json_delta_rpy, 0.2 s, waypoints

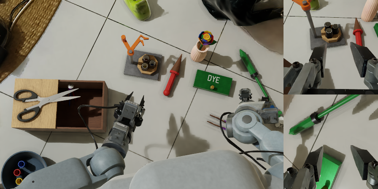R 273 -351 81, 40 -30 -87, -91 1 -42, 45. L 322 32 185, 70 -40 -59, -50 -87 -1, 36. Camera 115 53 1435, 16 -3 -99, -17 -99 0

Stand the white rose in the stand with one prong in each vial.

{"right": {"position": {"x": -7.6, "y": -22.6, "z": 1.9}, "rotation": {"roll": 7.5, "pitch": 0.8, "yaw": -12.0}, "grip": 0.45}, "left": {"position": {"x": 0.1, "y": 0.0, "z": 0.0}}}
